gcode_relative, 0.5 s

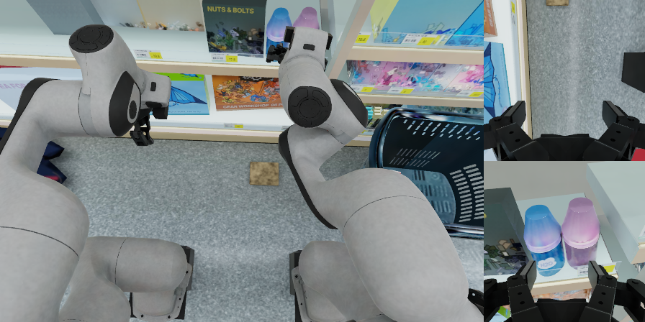R 510 -108 487, 82 -3 -57, -10 -99 -8, 58. L 341 247 390, 3 -2 -100, -100 0 -3, 85. Camera -14 5 1114, 34 1 -94, 4 -100 1

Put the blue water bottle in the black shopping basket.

T1 G91 G1 X17.0 Y12.6 Z9.4 A-3.1 B-3.3 C5.0 S58.3
